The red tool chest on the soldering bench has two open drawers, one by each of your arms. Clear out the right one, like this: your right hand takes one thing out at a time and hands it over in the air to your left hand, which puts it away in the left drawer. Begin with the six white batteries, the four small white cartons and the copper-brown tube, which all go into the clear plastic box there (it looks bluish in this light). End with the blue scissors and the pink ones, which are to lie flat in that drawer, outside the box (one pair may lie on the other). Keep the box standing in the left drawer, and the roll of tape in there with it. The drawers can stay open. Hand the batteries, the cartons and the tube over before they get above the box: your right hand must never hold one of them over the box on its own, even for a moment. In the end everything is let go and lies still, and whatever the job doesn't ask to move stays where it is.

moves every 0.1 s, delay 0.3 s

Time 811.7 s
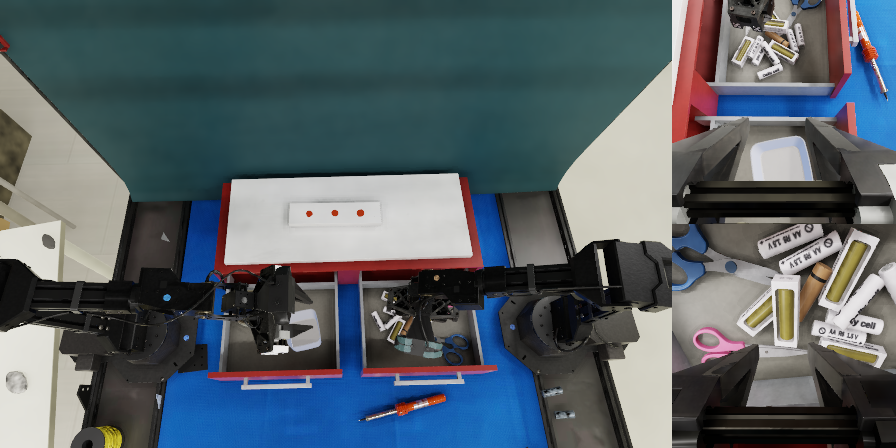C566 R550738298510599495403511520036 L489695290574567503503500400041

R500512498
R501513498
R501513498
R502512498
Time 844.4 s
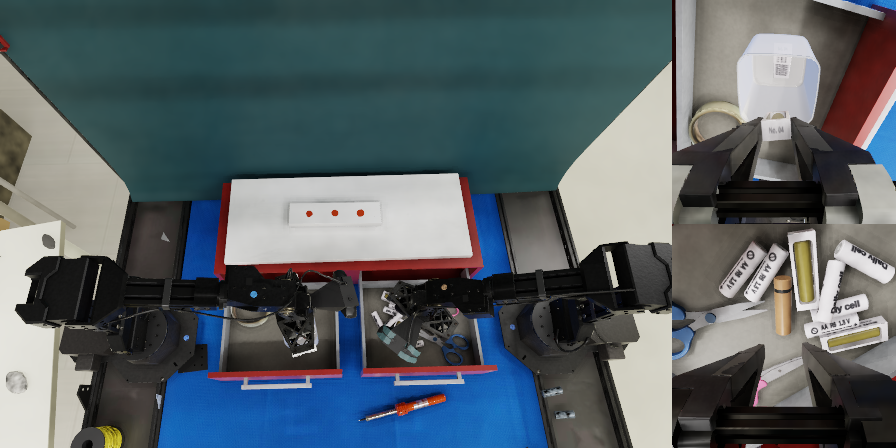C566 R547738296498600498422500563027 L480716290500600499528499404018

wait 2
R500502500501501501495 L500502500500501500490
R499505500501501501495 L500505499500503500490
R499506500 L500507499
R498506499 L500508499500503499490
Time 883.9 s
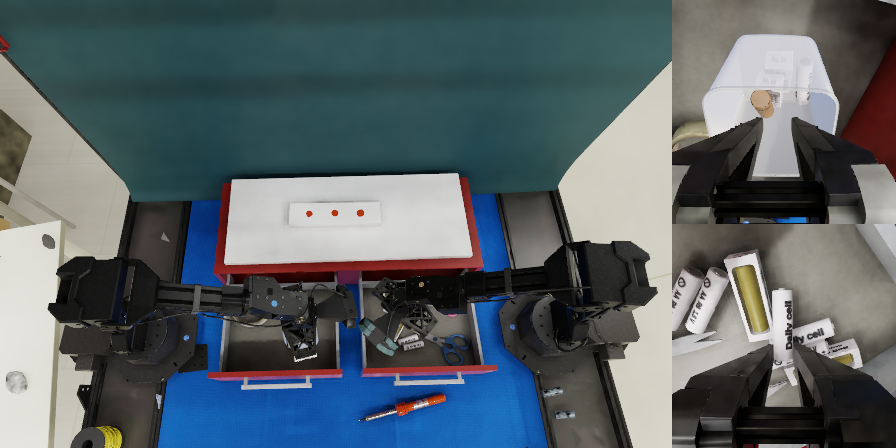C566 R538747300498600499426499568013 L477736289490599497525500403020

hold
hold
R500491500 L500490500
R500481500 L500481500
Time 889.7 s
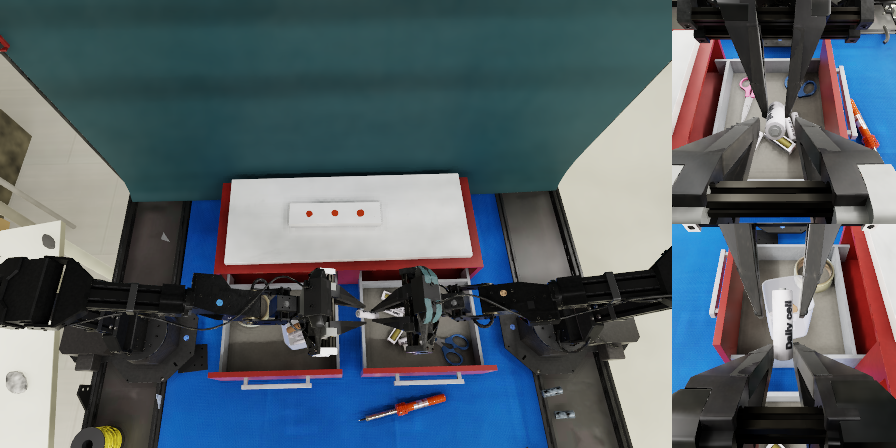C566 R518695289413548499499500600013 L514692289590543502502500400025

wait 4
L499498502500499501500
L498497504
L499496503
L499497502
L499497501
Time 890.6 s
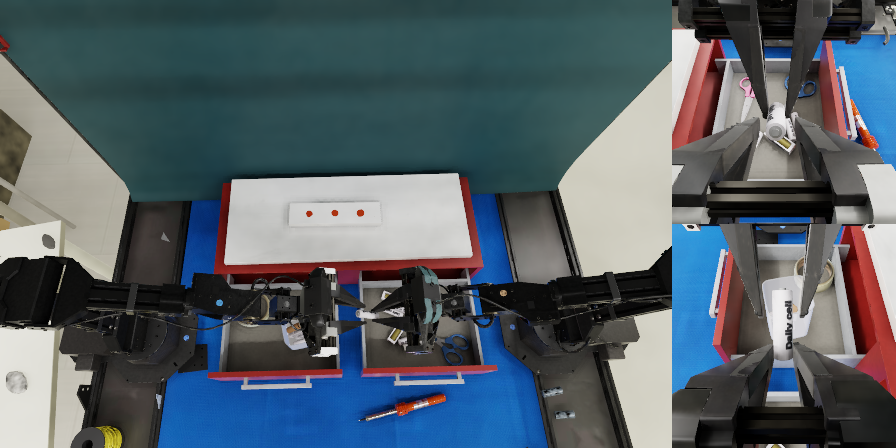C566 R518695289413548499499500600013 L514692289590544502503500400025

L499497501
L499498501
L499497500
L499497500
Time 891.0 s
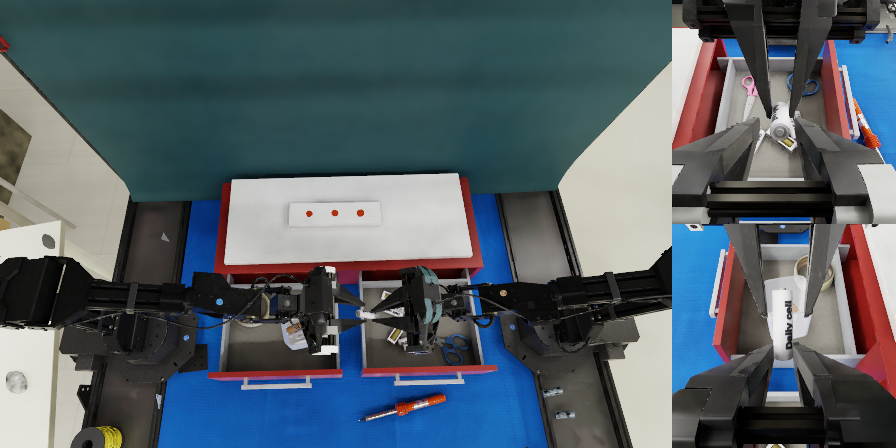C566 R518695289413548499499500600013 L514692290590544503503500400025

L499498500
L500498500
hold
hold
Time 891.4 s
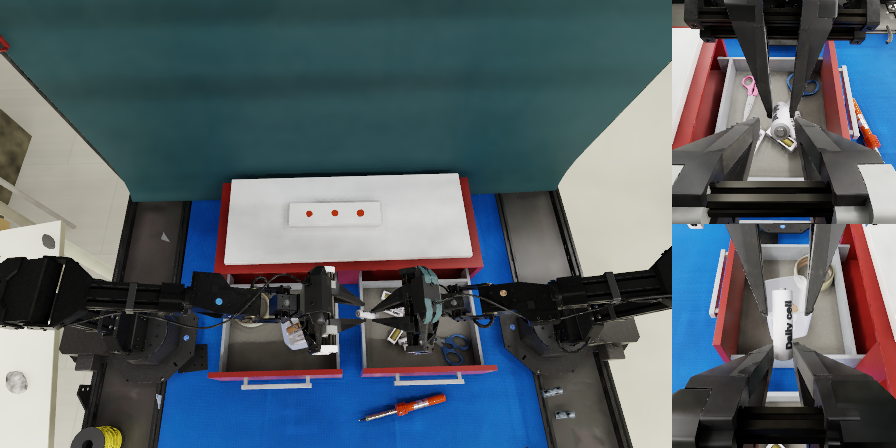C566 R518695289413548499499500600013 L514691290590544503503500400025

L500500500500500500484
L500501500500500500484
L500500500500500500491
hold
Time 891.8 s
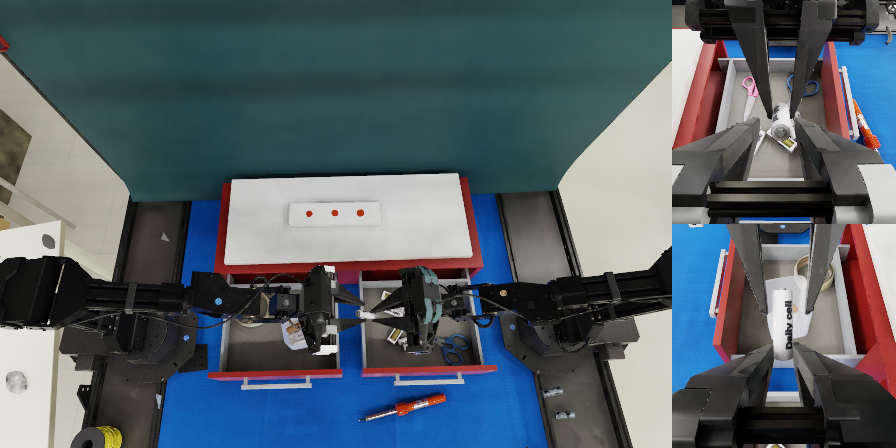C566 R518695289413548499499500600013 L514691290590544503503500400022

hold
hold
L500500501500499500504
hold
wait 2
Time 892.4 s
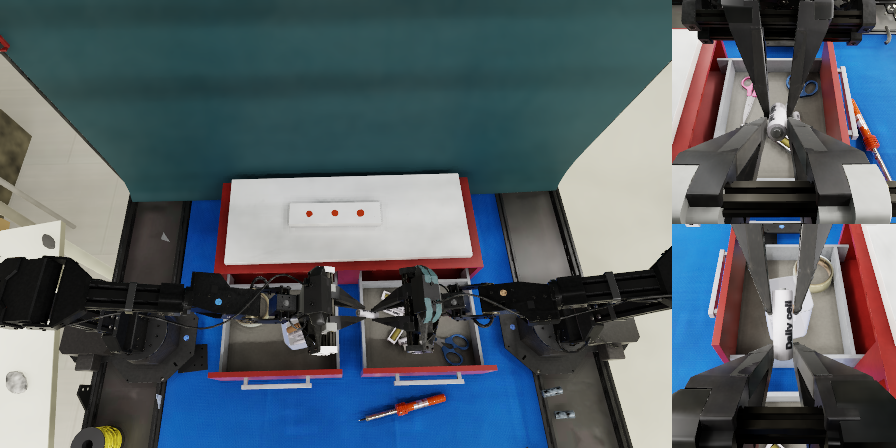C566 R518695289413548499499500600013 L514691289590544503503500400014

hold
hold
R500500499500500500523
R500500499500500500523
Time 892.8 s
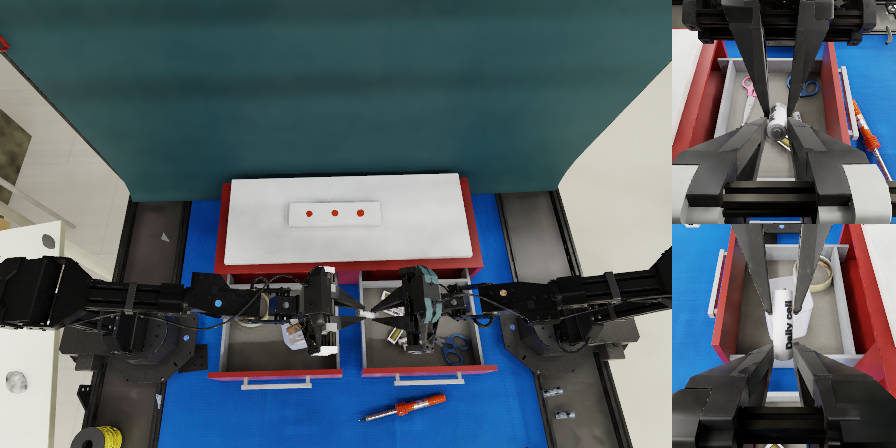C566 R518695289413548499499500600013 L514691289590544503503500400014

R500500500500500500515
R500500504 L500500497
R500500504 L500500497
R500500504 L500500497
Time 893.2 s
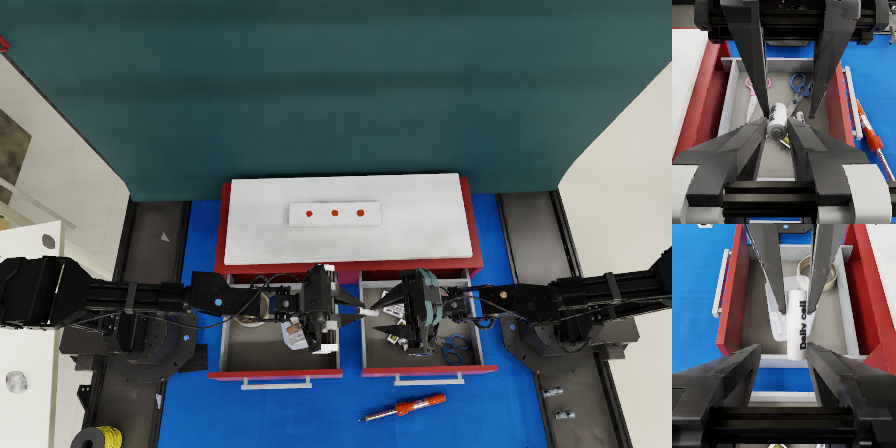C566 R518695288413548498498500600034 L514691291590544504504500400014

R500500503 L500500497
R505504503501500499500 L494499497
R510507502501500498500 L489498497500501502500
R514514502505497492500 L481505499499500511500
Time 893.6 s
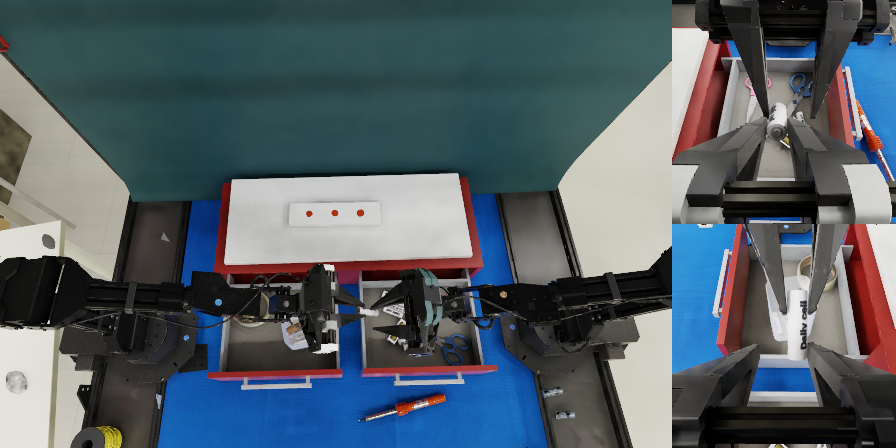C566 R518695288413548498498500600035 L514691291590544504504500400014

R516521502510494486500 L476514500498500519500
R516525503511493482500 L476517500497499522500
R515524503511492481500 L478514501497499522500
R512521503511491482500 L479515503497498523500
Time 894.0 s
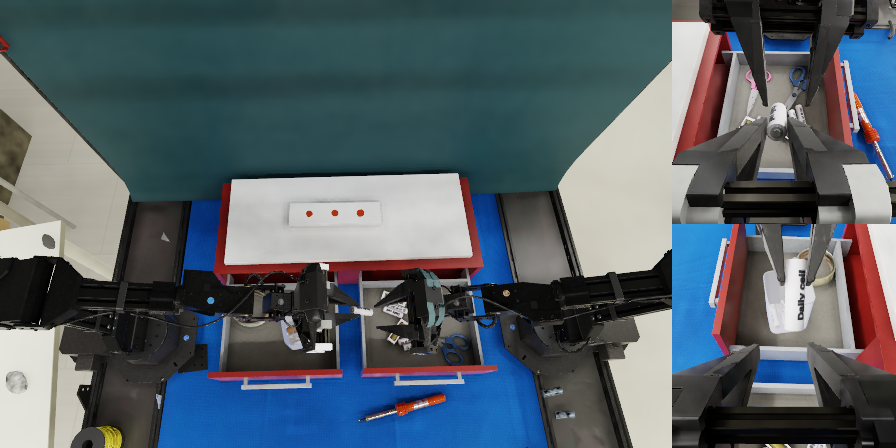C566 R520696289414550498496497600035 L511690290588547504504500400014

R510522502511490481500 L480515503497497523500
R510523502510489481500 L480516505497497523500
R511523502509489481500 L480518505497497524500
R511522502508489481500 L480519505497496524500
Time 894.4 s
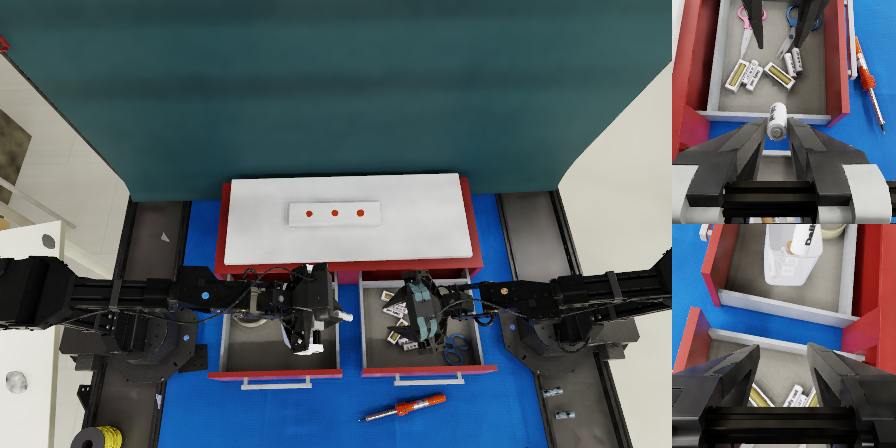C566 R526704290426567499484484597035 L503695289573568502505497400014

R510522502507489481500 L480519504497496524500
R511522502506488481500 L480519504498496524500
R511523502506487481500 L479519504498496524500
R511522502505487481500 L478518504498496524500
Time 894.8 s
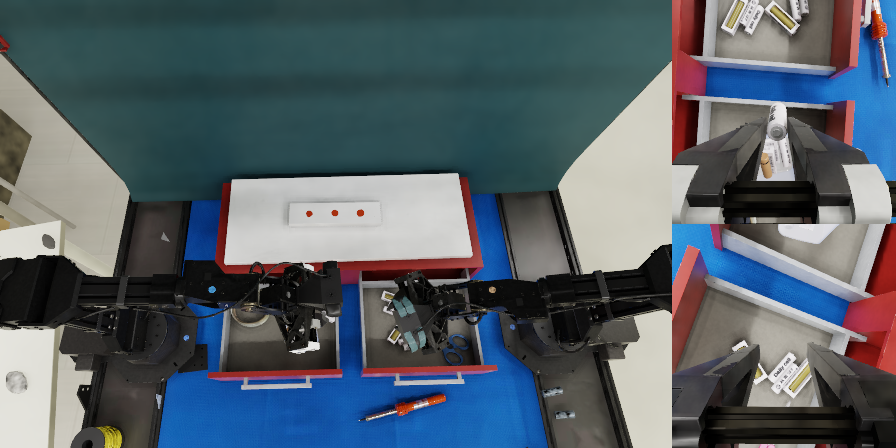C566 R530712291445583500464476590035 L495699290550587500510494401014

R512522501504487481500 L478517504498496524500
R512522501503486481500 L479518505498495524500
R512523502502486481500 L479518504498495524500
R512525502501486481500 L478520503499495525500
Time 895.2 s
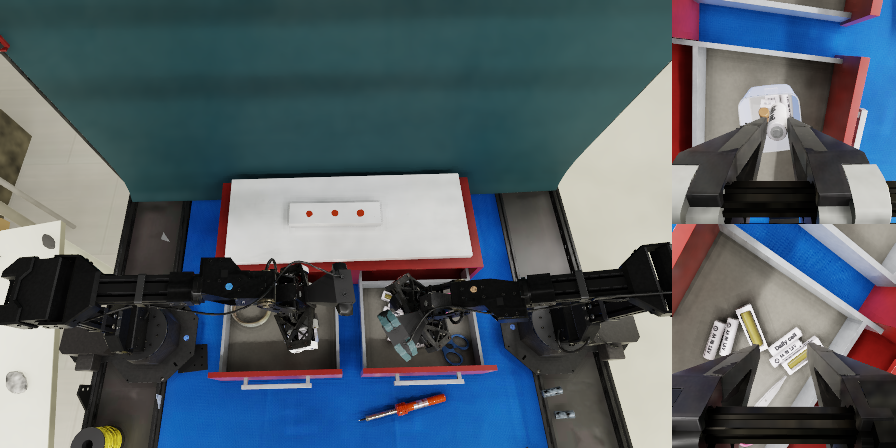C566 R533719291464593500445479581035 L488704290525597498515495401014

R512526501501487482500 L479519503499495524500
R508518500500492488500 L485514503499497517500
R506516500500495492500 L490514503500497510500
R504516499500497495500 L493515503500498507500
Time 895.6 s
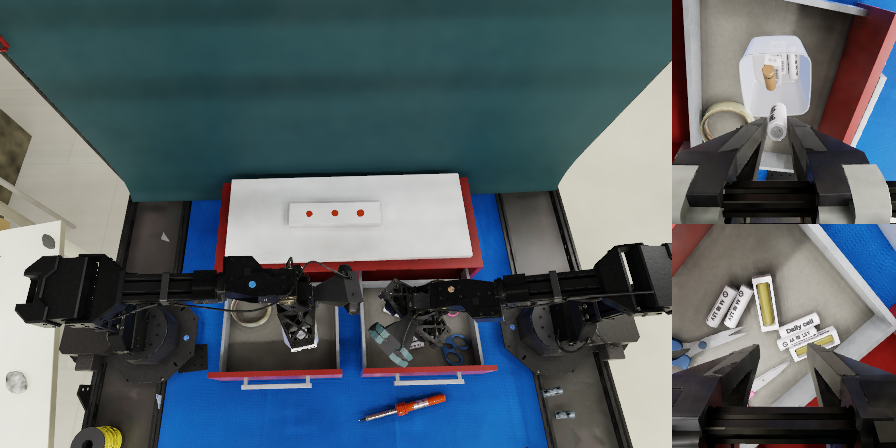C566 R537727292485599499428490568035 L481709290498600496521497402014

R503516499499498496500 L493516502500498506500
R504515499499498497500 L492517502499498506500
R505514499499498497500 L492516502500499506500
R506513499499499496500 L493515502500499506500
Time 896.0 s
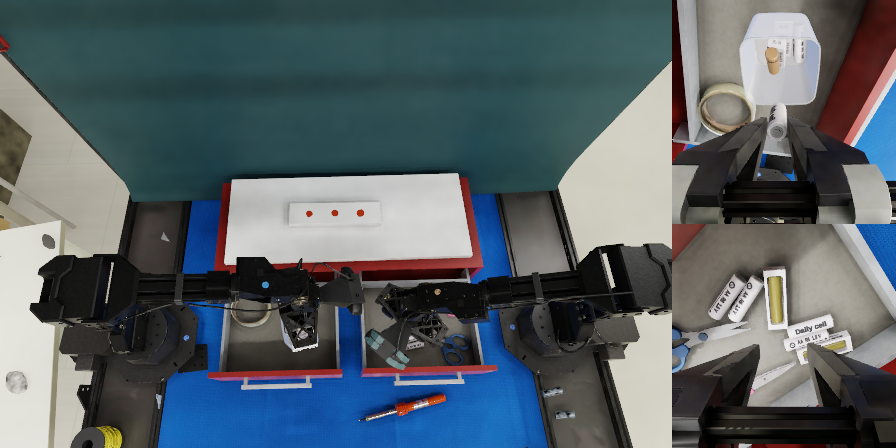C566 R538732292493600499423495563035 L479712291488599495524498403014

R507513499499499496500 L493515502500499506500
R507513499499499496500 L492515502500499506500
R507513499499499496500 L492514502500498506500
R507510499500499497500 L492511502500498505500
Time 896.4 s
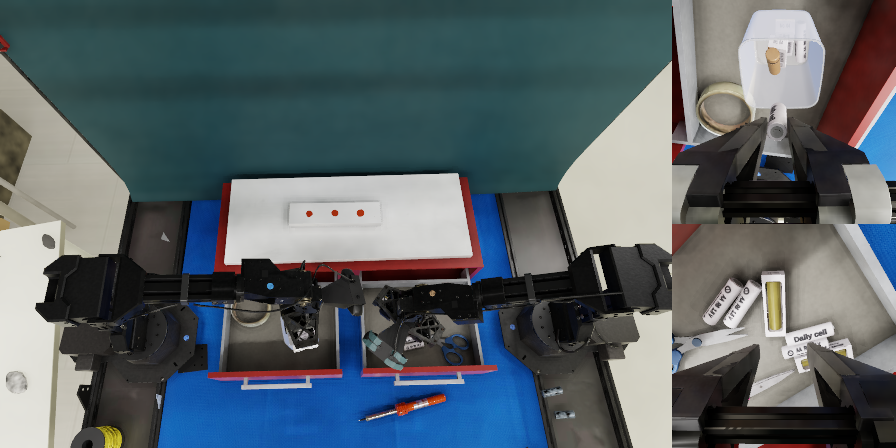C566 R538736293494600499422496562035 L478715291485599495524499403014

R507507499 L493509502500499504500
R507505498 L494508502500499503500
R507505499 L494507502500499503500
R507504498 L493507502500499503500
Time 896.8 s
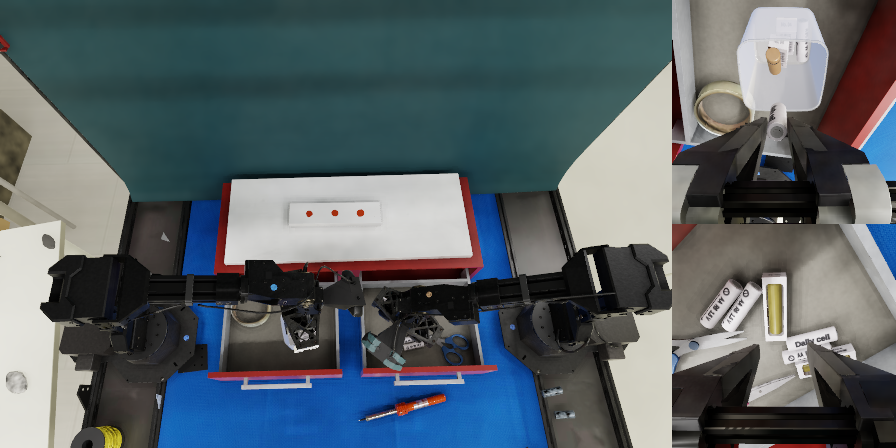C566 R538738293495600499421497561035 L478717291483598495525499403014

R505503499 L493507502500499504500
R504502498 L495505502
R502502498 L497503501
L498502500
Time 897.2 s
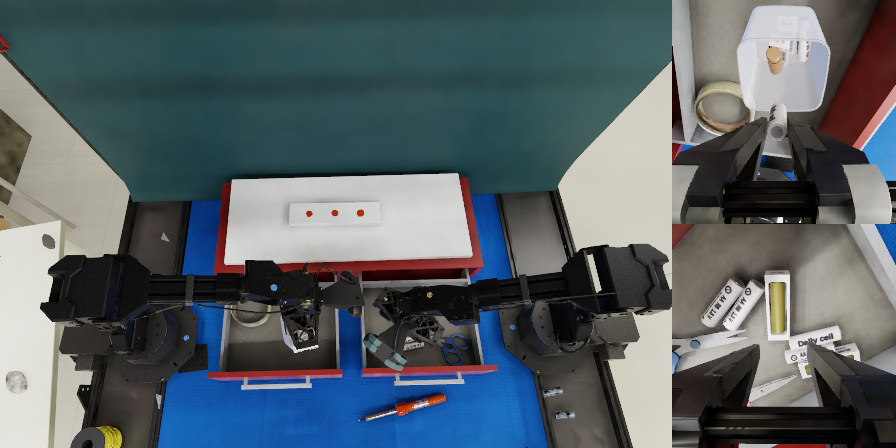C566 R539739293496600499421498561035 L477718291482598495525500403014

hold
hold
hold
hold
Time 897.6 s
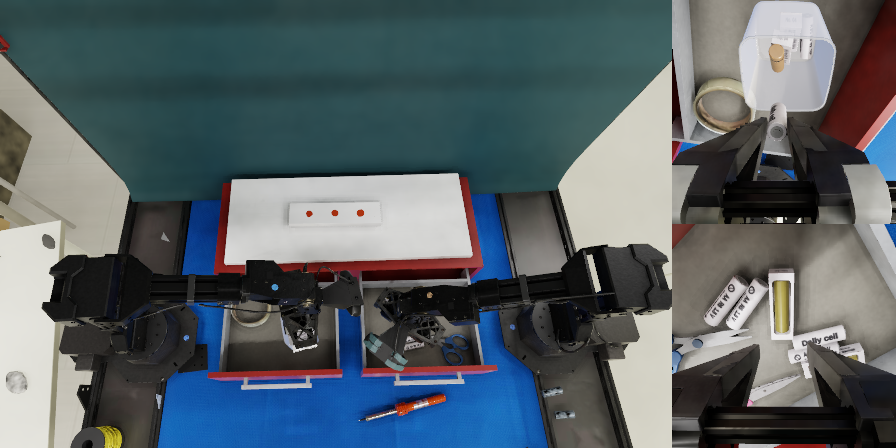C566 R539739293497600499421499561035 L476719291480598495526500403014

R500503500 L501503499499501501500
R501505500 L502505499
R500506500 L503506499499501502500
R500507500 L504506500
R499508500 L504506500499501501500
R500507500 L505504500499501501500
R500507500499500500500 L504505500
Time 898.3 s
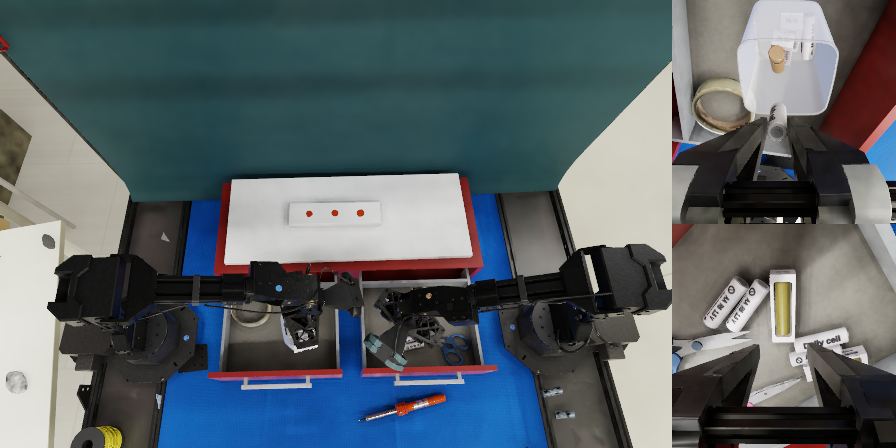C566 R540741293498600499421499561035 L476721291477597494526500403014

R499507500 L505505500
R499507501 L504504500
R500508500 L504505500
R500507501 L502507500
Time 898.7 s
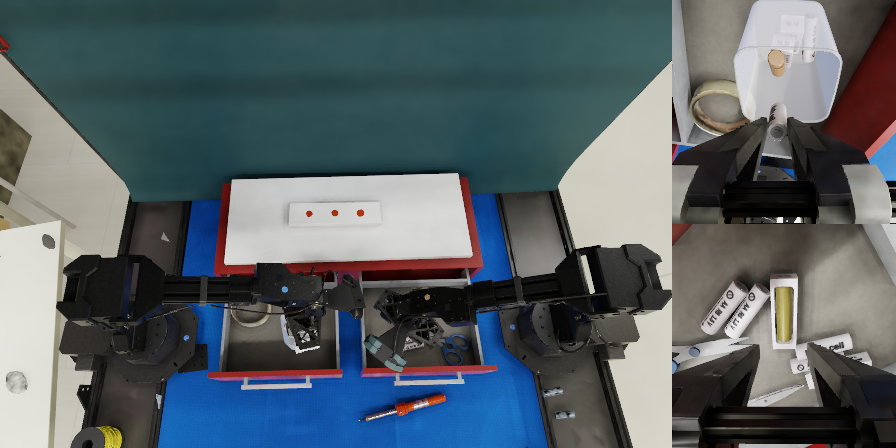C566 R540743292498600498421499561035 L476724291475597494525501403014

R500507501 L501507500
R500507501 L500508500
R500508501 L501508500
R500507501 L501507500
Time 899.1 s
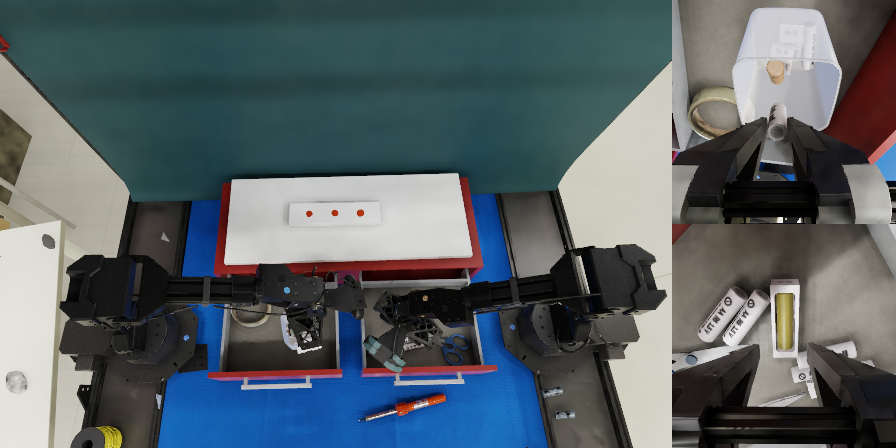C566 R540746292498600498421500561035 L477726291475597494525500403014

R500508501 L501507500
R499508501 L500508500
R499507501 L500508500
R499504501 L501508499
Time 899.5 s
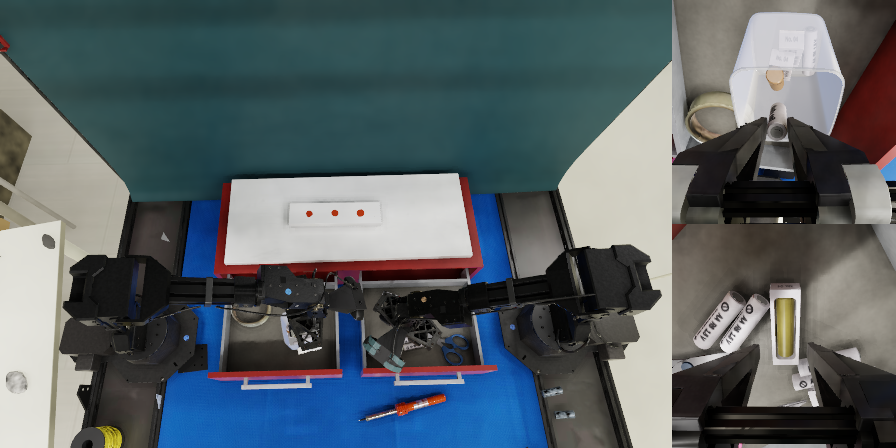C566 R540748292498600498421500561035 L477728291475597494525500403014

R500502501 L501508500
L501507500
L500507500
L500507500
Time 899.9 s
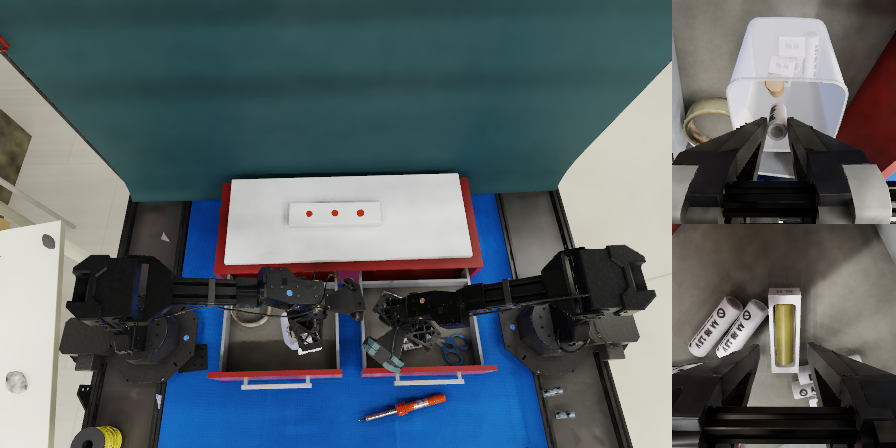C566 R540750292498600498421500561035 L477731291475597494525500403014

L501507500
L500505500
L500503500
hold
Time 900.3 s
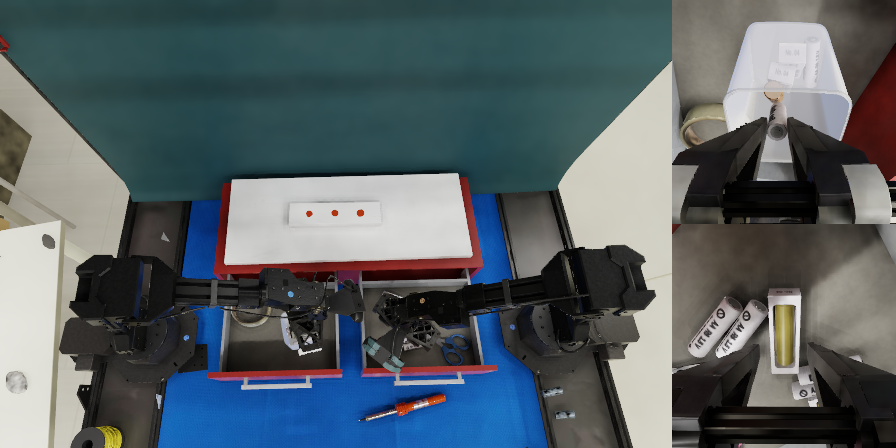C566 R539750292498600498421500561035 L477733291475597494525500403014

hold
hold
R500499501500501500473 L501500500500501499514
R500500501500501500473 L500500500500501499506
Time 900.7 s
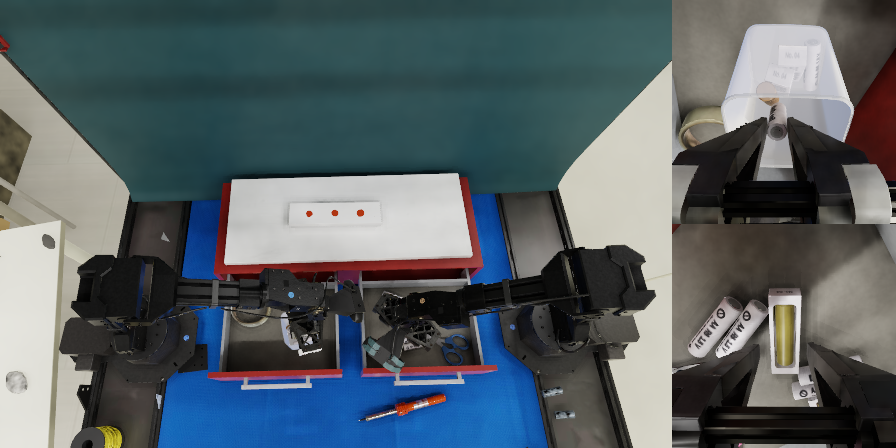C566 R540750292498600498421500561035 L477734291476597494525500403014

R500500501500501500485
R500500500500500500489
R500499500500500500489 L501498500
R499499500500500500489
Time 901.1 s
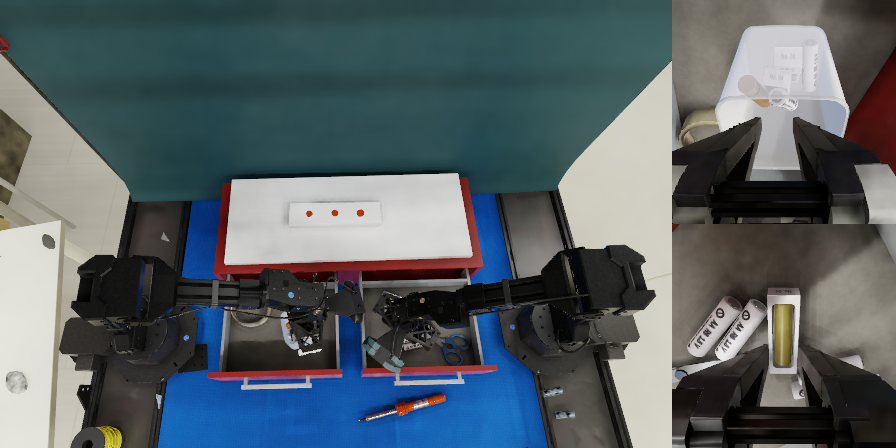C566 R540750292498600498421500561019 L477735291476597494524500403021

L501498500
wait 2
R499489500 L500488500
R500480500 L500477500
R494465500501505506490 L507465499500501494500
R486454500501510513490 L515458499501502486500
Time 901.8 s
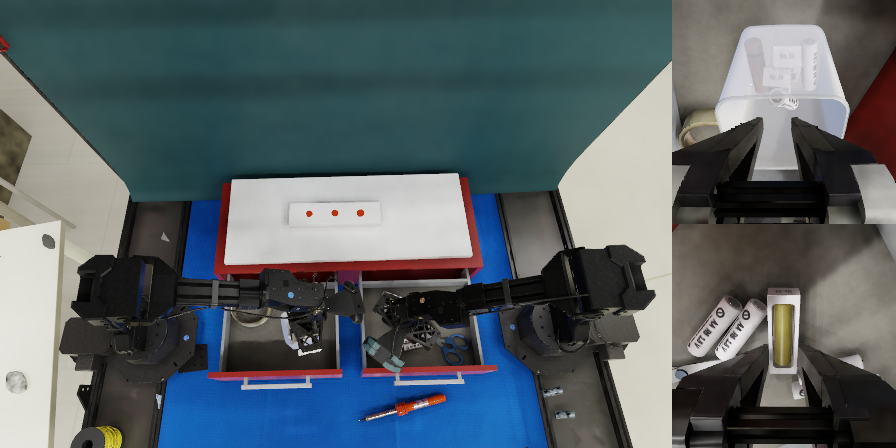C566 R540750292499600498421500561019 L477735291476597494524500403020

R483455499500513518490 L521462498501503480500
R481459497499514519490 L524469497501504477500
R482465496498514520490 L525474496501505475500
R484469496497515519490 L524478496501505476500
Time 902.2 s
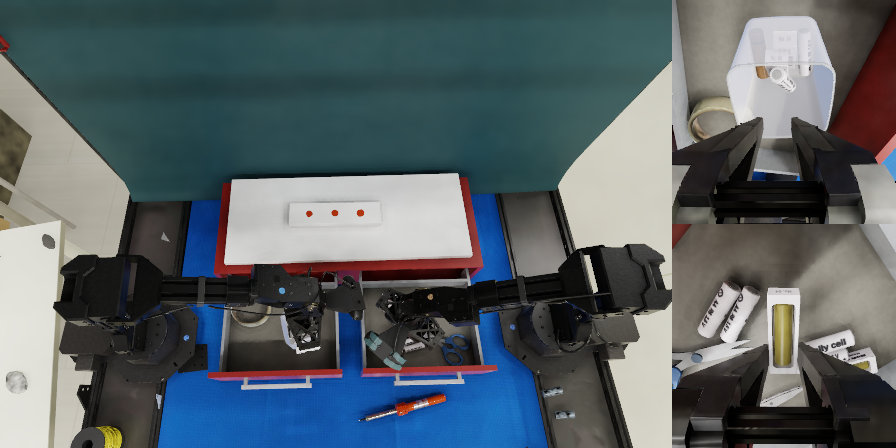C566 R539741292493600499426496568019 L479725291484599495523499403020

R484470495496515519490 L522479494502505476500
R485471495495514519490 L523480493502505476500
R484470495495513520490 L523481493502505476500
R484470494494513520490 L523481494502504476500
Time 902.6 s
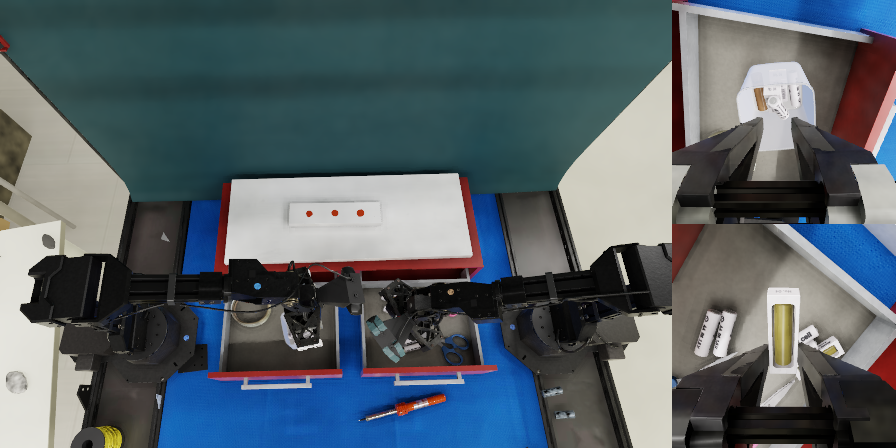C566 R533730292471596499444484581019 L487716292513599497518495402020

R484471494493513520490 L523481493502504476500
R485471494492513519490 L523480493503504476500
R484470495491512519490 L523480492503504476500
R485471495491511519490 L523480493503504476500
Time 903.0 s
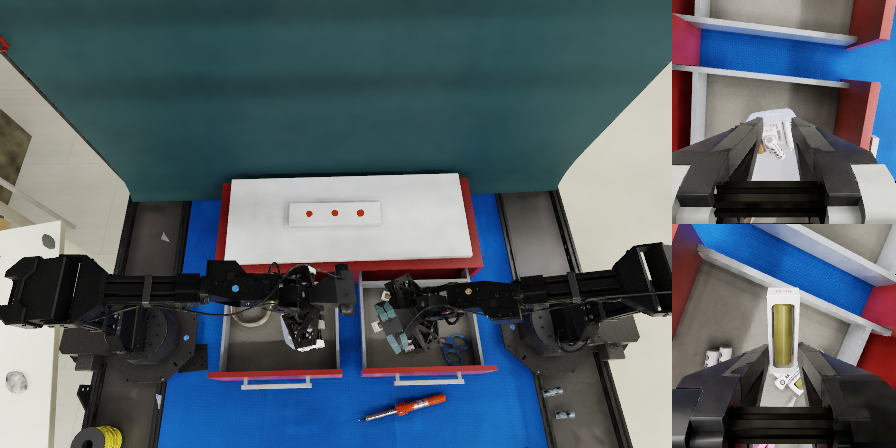C566 R529722292452588500464480591019 L495709292540592500513494401020

R485471495490511520490 L524480493503504476500
R485470494489510520490 L524480493503504476500
R484469494489509520490 L524479492503503476500
R485470494488509520490 L523479493503503476500
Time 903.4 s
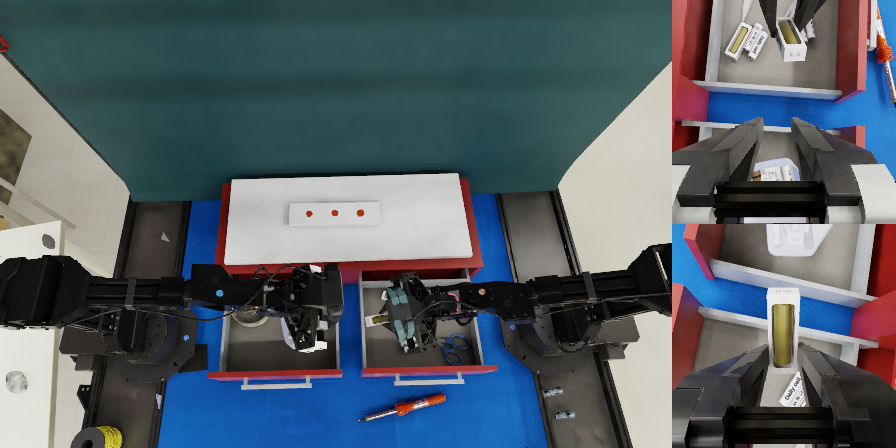C566 R524713291435576500483486598019 L502702291564577502508496400020

R490478495492505514490 L515486493502503484500
R495487495497501507490 L508494494501502492500
R498494496 L503498494
R498494496 L502500495
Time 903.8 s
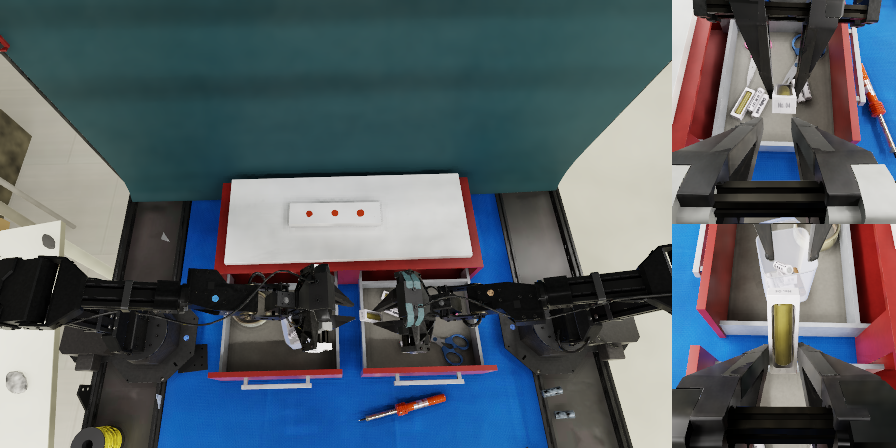C566 R519705290420561499498499600019 L510695291582556504505500400020

R498494496 L502500494
R499494496 L502500494
R499495497 L501500495
R499496498 L501501498
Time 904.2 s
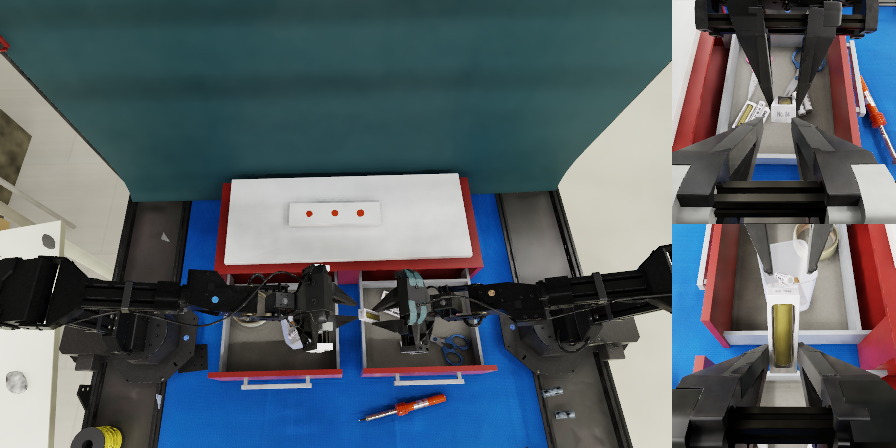C566 R519704290419559499499500600019 L511694291585553504504501400020

R499497499
hold
hold
hold
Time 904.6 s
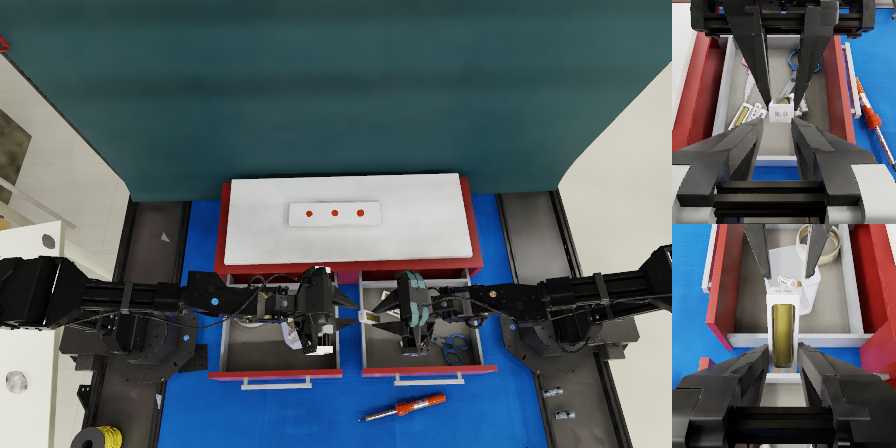C566 R519703289418557499498500600019 L511694290585552503503501400020

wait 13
L503501499500500500512
L506502499500500500512
L505502500500500500508
L507499499
L509498499
